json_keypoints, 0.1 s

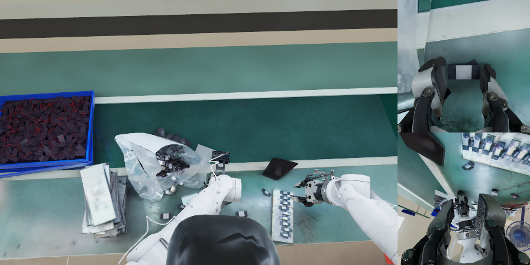R 441 -332 130, 28 42 -86, -96 7 -28, 31. L 515 -70 17, 45 -2 -90, -5 -100 -1, 42. Camera 76 20 1224, 48 1 -88, 3 -100 1
{"right": {"points": [407.7, -383.1, 233.3, 465.4, -333.8, 137.0, 416.6, -330.5, 122.9]}, "left": {"points": [461.2, -68.3, 124.8, 513.0, -101.4, 17.2, 516.3, -39.4, 17.6]}}

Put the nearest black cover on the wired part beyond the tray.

{"right": {"points": [407.8, -383.0, 233.4, 465.9, -333.8, 137.1, 416.1, -330.4, 122.8]}, "left": {"points": [462.2, -68.8, 125.5, 512.6, -110.0, 17.6, 516.6, -33.0, 17.7]}}
